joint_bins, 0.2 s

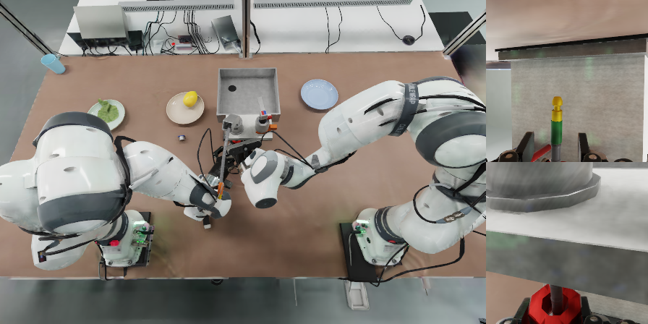R joints 30 32 45 -123 -116 114 138, 341 52 148, 85 28 -46, 31 -95 0, 43. L joints -76 29 1 -144 133 100 5, 330 59 111, 88 -47 -9, 47 88 0, 40. Camera -54 20 937, 35 1 -94, -1 -100 -1

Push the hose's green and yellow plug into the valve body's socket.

128 128 128 128 128 128 128 9 128 129 128 128 126 127 127 120
